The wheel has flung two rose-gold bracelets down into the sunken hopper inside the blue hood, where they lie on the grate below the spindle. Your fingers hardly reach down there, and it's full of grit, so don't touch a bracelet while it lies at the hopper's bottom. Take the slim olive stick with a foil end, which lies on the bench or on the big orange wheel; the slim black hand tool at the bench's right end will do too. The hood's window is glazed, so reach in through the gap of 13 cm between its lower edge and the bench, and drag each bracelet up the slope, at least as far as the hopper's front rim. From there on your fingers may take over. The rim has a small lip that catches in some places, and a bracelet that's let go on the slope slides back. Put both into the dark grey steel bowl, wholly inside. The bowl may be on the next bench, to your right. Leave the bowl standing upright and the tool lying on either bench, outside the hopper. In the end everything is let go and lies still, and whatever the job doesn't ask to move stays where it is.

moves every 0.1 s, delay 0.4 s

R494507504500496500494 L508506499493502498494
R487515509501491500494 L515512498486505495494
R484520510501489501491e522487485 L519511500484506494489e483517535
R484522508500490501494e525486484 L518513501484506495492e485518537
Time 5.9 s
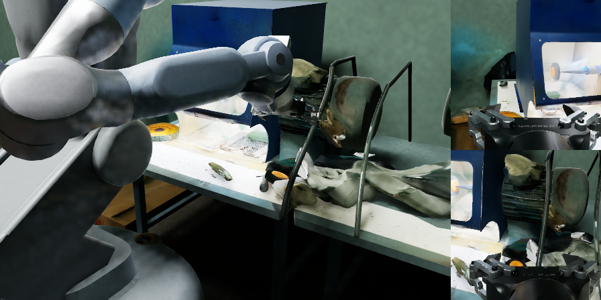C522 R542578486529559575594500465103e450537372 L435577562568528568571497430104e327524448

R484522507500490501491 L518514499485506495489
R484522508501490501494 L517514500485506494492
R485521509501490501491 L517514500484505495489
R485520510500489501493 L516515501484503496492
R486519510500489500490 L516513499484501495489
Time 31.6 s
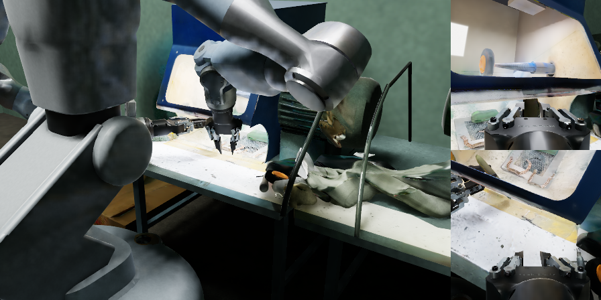C522 R505612521507589544599500485028e542532408 L492601561593499536536489407026e343561523

L480506502491500497490e488497482
L479506503491499497490
L477505501491499497490
L473505500490499496490
L471504497492500497490e484492480
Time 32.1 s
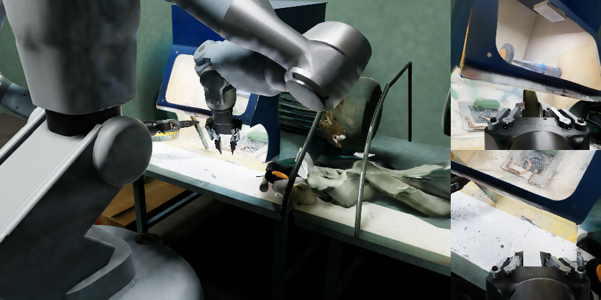C522 R505612521507589544599500485028e542532408 L483603563593498535533467411026e336557522

L471504495494500498490e484492475
L480503498496499499490
L486500495501500500490
L485496493503500501490e490494482
L488498493e493497478
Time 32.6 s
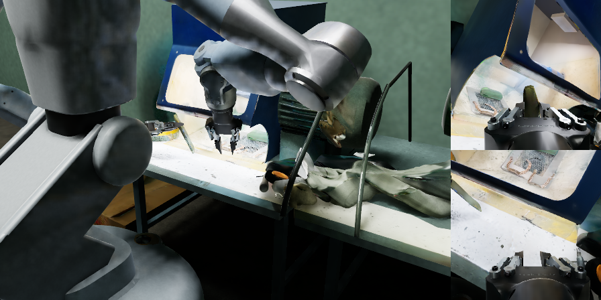C522 R505612521507589544599500485028e542532408 L471605562593498536531451418026e330554516

L489498496
L489497497
L489498496e495496484
L491498497e497499480
L492499498
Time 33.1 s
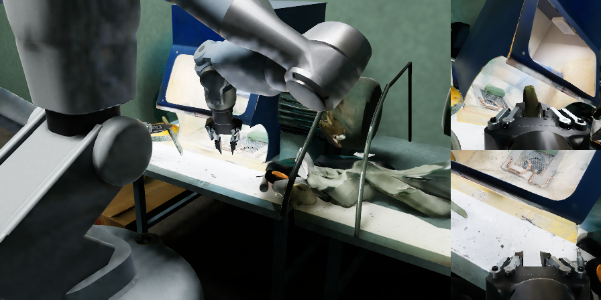C522 R505612521507589544599500485028e542532408 L464605559593499537532451419026e326551508

L492499498
L493498497
L493498497e499499482
L495498498e502502479
L497500501
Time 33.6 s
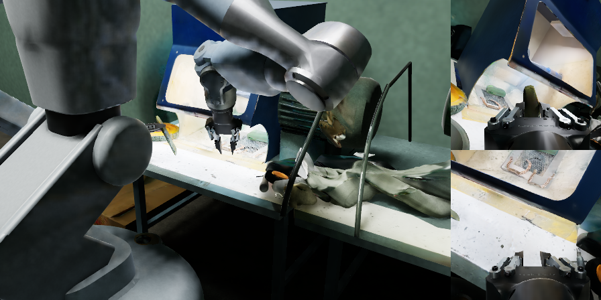C522 R505612521507589544599500485028e542532408 L459604558593499537532451419026e324549502

hold
hold
hold
L503499496504505507490
L506498493508508513490
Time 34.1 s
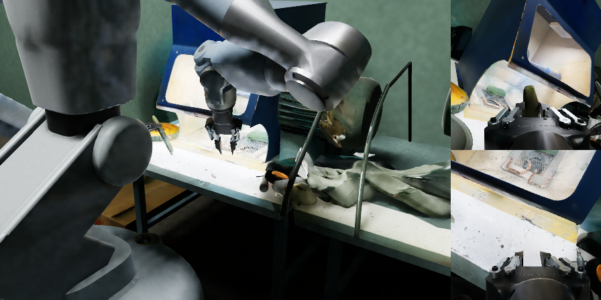C522 R505612521507589544599500485028e542532408 L457603557593499537532451419026e323548497

L506492494509509514490
L507492492508510514490
L507493492508510514490e489485516
L508493492509509514490e492488515
L507495492509509514490
L507496491508510514490
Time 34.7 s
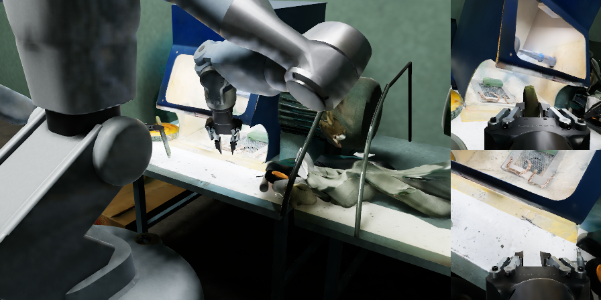C522 R505612521507589544599500485028e542532408 L459604554595513527530465411026e319544503

L508498490508510514490
L509499489508509513490
L508500489509509513490
L508500489509510514490
L507502494505506508490
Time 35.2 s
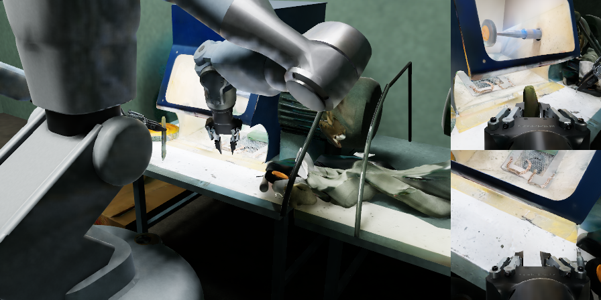C522 R505612521507589544599500485028e542532408 L462604550592537514521486403026e315538512

L506504499
L506506501
L508505502
L508505503
L507505503
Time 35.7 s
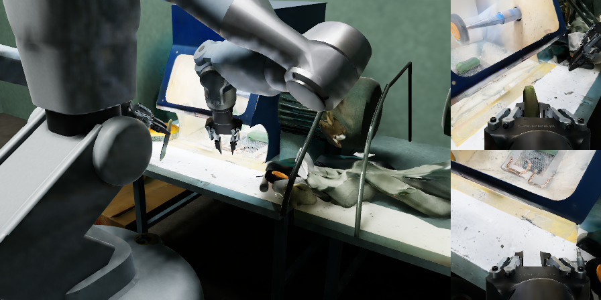C522 R505612521507589544599500485028e542532408 L466605545584553508509500400026e318538520

L506505503
L506505502
L500497504497497496490
L494490506495494492490
L490494507494492490490
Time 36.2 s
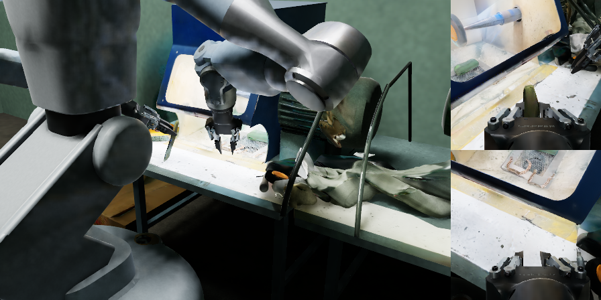C522 R505612521507589544599500485028e542532408 L470606546584553508509500400026e320542520

L489500508494491489490
L487505508493490488490
L487506509492490488490
L487507509492490488490
L487506509492490487490e504508472
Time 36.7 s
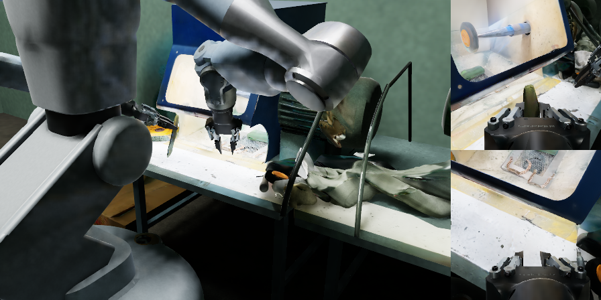C522 R505612521507589544599500485028e542532408 L470602549590542512517492402026e319542515

L487506508492490487490e506509471
L487506509492489487490
L488506508493490489490
L490506507494492491490
L492504506495494492490
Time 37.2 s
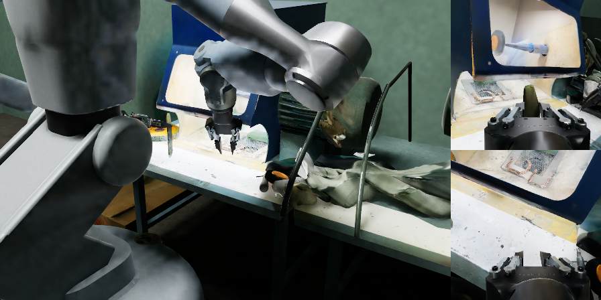C522 R505612521507589544599500485028e542532408 L465602553595521524529473408026e319544504

L492503506496494492490
L492503506496494492490
L493504505496494493490
L495503504497496495490e510507482
L498502501498498498490e507504487
